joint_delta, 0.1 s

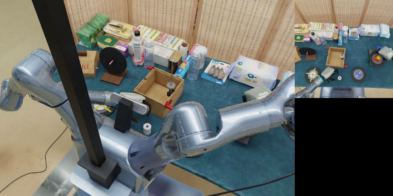R joints 47 -56 -8 -72 -108 50 19, 436 -352 158, -12 13 -98, 73 68 0, 50, tips -21 90 125, -36 130 142, -40 79 99, -55 78 85, -68 79 71. L joints 2 -103 -37 -107 24 11 92, 260 51 66, -30 -64 -71, 91 -42 0, 51, tips -4 91 127, 12 130 149, 17 79 86, 33 80 75, 51 81 70. Camera -310 -278 963, 58 31 -76, 47 -88 0

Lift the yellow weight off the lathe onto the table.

R483467512504524488457507t500500500i500499500 L500500500500500500500507t500500500i500500500
